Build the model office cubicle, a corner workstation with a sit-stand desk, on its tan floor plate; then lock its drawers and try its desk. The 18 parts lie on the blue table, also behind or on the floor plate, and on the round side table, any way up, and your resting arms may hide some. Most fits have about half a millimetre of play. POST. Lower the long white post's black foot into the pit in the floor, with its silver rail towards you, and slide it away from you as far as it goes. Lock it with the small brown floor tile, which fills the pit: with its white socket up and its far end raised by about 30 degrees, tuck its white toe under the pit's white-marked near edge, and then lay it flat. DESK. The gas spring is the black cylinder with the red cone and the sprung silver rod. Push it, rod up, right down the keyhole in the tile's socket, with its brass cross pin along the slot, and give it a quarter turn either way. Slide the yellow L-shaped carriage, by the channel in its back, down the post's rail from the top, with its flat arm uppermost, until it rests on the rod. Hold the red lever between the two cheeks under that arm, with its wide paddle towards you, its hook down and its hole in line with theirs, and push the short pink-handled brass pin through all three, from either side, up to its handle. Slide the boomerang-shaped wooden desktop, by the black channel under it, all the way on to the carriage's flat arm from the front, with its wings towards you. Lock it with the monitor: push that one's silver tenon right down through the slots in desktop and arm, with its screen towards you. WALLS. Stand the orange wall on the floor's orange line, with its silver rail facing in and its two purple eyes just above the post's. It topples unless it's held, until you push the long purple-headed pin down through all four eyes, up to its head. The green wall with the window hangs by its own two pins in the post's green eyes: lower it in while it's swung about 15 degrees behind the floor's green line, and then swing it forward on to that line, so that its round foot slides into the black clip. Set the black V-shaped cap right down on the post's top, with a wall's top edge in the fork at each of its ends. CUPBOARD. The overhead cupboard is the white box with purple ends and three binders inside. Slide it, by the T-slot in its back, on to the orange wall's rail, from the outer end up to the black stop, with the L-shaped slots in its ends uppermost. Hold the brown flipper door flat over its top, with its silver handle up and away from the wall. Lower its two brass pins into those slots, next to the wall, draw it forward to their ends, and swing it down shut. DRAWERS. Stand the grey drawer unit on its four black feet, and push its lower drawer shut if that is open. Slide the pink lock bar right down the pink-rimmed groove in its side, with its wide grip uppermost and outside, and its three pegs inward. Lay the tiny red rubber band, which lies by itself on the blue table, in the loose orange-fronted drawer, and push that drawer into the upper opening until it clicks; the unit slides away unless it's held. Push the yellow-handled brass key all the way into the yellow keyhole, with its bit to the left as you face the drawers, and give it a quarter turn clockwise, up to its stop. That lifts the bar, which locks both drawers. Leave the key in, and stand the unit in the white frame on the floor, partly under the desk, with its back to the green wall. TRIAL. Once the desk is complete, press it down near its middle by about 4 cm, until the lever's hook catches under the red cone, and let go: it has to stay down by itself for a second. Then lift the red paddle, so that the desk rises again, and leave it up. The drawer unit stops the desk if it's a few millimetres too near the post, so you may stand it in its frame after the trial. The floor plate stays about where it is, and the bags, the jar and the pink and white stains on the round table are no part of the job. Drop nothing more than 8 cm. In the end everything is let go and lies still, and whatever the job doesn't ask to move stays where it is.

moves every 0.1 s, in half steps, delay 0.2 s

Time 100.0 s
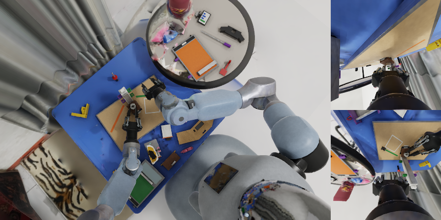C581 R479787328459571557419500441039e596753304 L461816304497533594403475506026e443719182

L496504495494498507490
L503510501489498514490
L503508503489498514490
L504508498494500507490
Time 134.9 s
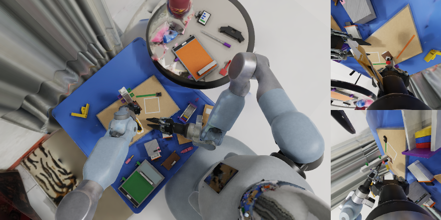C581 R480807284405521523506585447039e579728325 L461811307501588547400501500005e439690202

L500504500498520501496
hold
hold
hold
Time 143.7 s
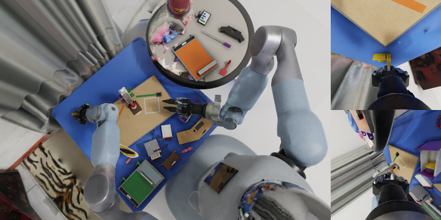C581 R498792303406529518515582445042e591697338 L386821294429570510486499401013e450719210

R473382475486474480500e534326482 L540404506497508470490
R471378476488472483500 L561404503497508469490
R471382480491472484500 L577410504497510470490
R472384482492470486500 L579412504499508474490e481464467
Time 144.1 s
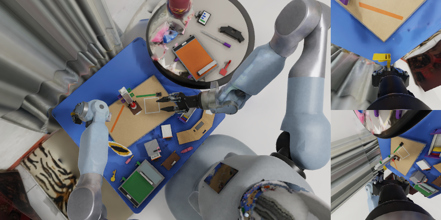C581 R494774298411545499537572441045e597667338 L391808293442581509483498402013e443709204

R473388484494466487500 L584420501498508477490e486470474
R473396490499466487500 L587422502498508477490
R472404495504466489500 L586424500499508478490
R473412495504466489500e497454470 L582424497497506479490
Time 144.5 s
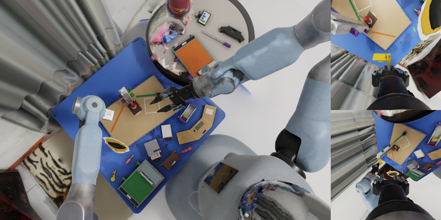C581 R489750291422556472561559448045e606640328 L410790291462592508477499403013e439700197

R477422497507466490500e490468478 L586428496497506479490e492446497
R477426497507466492500 L588426499500506480490e493440499
R484456503505480496500 L568436495498506486490
R487484510 L559448495498506486490
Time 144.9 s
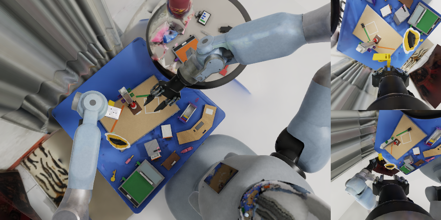C581 R486733288438563454578553467045e605630322 L429777290479598507473501404013e437693196

R498500505e515520513 L559454495498506486490e498454501
Re518524516 L557452496498504486490e499446503
L553450496497504488490
L556454496498504486490
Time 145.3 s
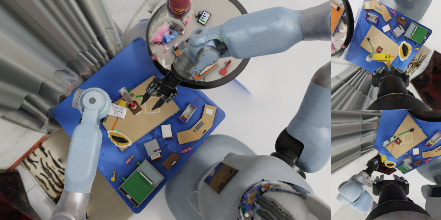C581 R485729288441565452580553472045e604629321 L443767289491599505470502405013e437685195

L561454498499506483490
L557454496497506484490e504450505
Re510514508 L551458496498506486490e505440506
Re513516509 L528468498499504494490
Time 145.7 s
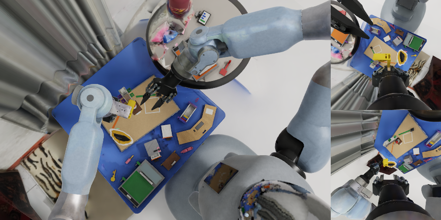C581 R484729288441564452580553472045e605631322 L455758287504600502468503405013e437680196

L523476498498502492490
L529480496497504488490e506466504
L522480501499504489490e507456506
L511482499499502494490
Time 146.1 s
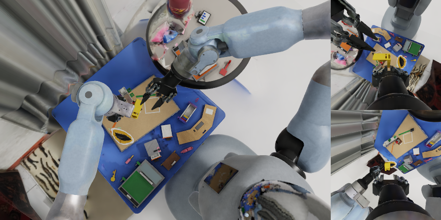C581 R484729288441564452580553472045e606633323 L463753286512599500466505406013e438673197

L510486498
Re507510506 L511488499498502496490e509464505
Re510512507 L512488501499502494490e511454506
L502488499
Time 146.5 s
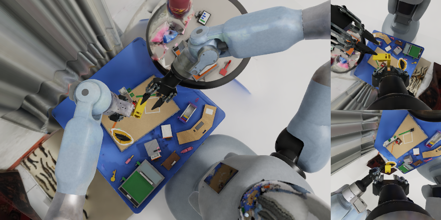C581 R484729288441565452580553472045e606633323 L466750286518598499465506407013e439667197

L504490498499500498490
L511490499498502496490
L506494499e511468506
L503496501e510468502
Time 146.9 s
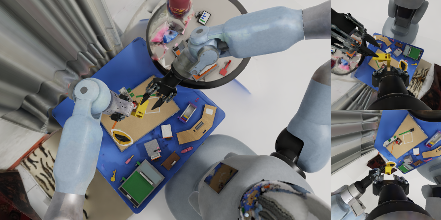C581 R484729288441564452580553472045e607634324 L468748286521598499464506407013e440662198

L493496499
hold
hold
hold
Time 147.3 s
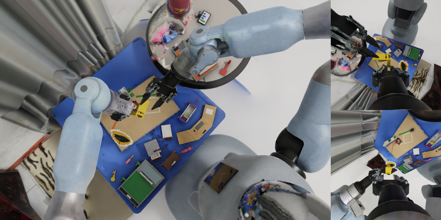C581 R484729288441564452580553472045e607635324 L468748286521598498464506407013e441659199

R489514490
R481524482
R481528478
R487516486500500500500
R491512489
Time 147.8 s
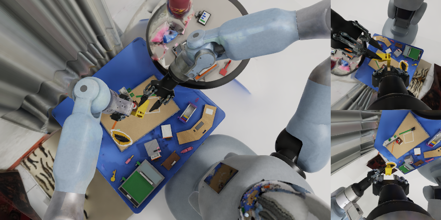C581 R482732287441564452580553472045e603635325 L468748286521598498464506407013e441658199

R489512490
R490514487
R491510491
R492508493
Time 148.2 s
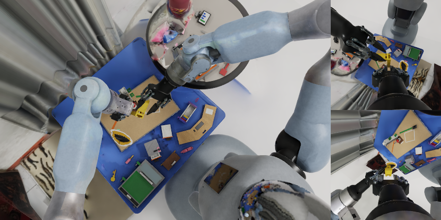C581 R479735284440564452580553472045e599635326 L468748286521598498464506407013e441658199

R496506495
R496506495
R493506494
R492508493
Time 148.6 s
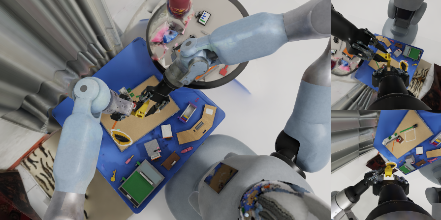C581 R478736283440564452580553472045e597636326 L468748286521598498464506407013e441658199

R496504495500500500460
R499502498502500499460
R499500498502500499466
R499500498500500500469e503504503
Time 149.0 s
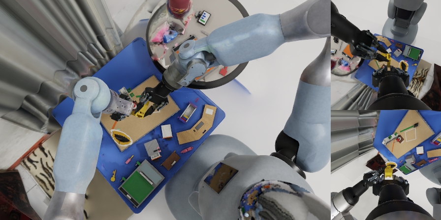C581 R477737282440564452580553472033e595636326 L468748286521598498464506407013e441658199

R502500499500500500469e503506503
R502500499500500500469
hold
hold
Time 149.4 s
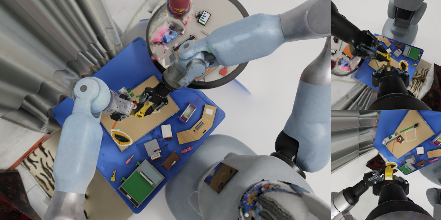C581 R477737282440565452580553472032e596636327 L468748286521598498464506407013e441658199

hold
hold
L500500500500500500514
L500500500500500500512
L500500500500500500510
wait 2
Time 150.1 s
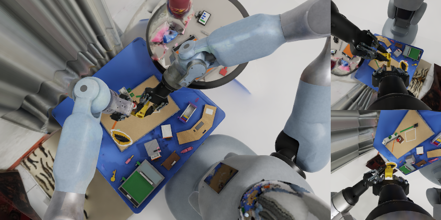C581 R477738282441565452580553472032e596636327 L468748286521598498464506407023e441658199

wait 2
L489456501
L478410501
L480428509
L491476509e505480497
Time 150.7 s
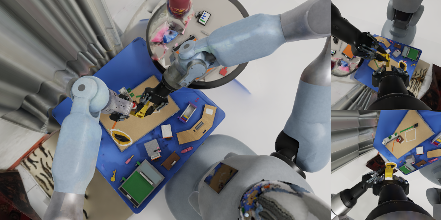C581 R477738282441565452580553472032e596636327 L468743285522598497463505407024e441657198

Le504490498
hold
hold
hold
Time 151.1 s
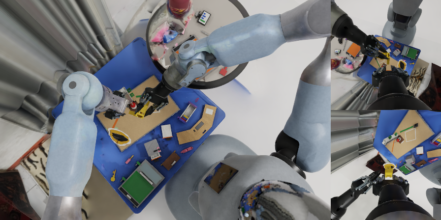C581 R477738282441565452580553472032e596636327 L466736286521598498464506407024e443653198

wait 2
R495504504496516500490 L484512509498486492500
R492508510489530501490 L469524519495472485500
R494512507487532500490 L454544523493464481500
R494514507488534499490 L452552524493464481500e503518525
R496512506488532499490 L455558523494466483500e504516529
